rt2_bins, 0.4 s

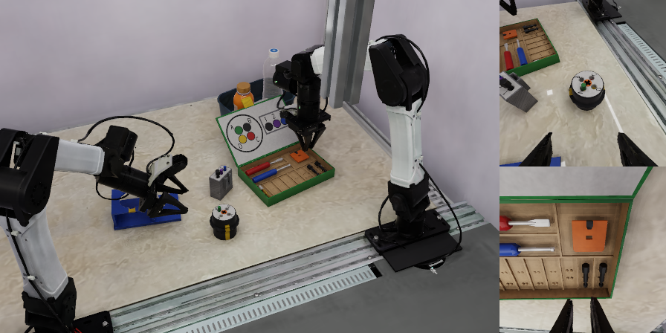R 297 -277 86, -7 -2 -100, 19 -98 0, 19. L 197 90 109, -23 -81 -54, -96 27 0, 60. Camera -643 245 909, 72 -27 -64, -36 -93 -1

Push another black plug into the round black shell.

0 127 128 120 127 129 129 203 128 128 128 128 128 128 93
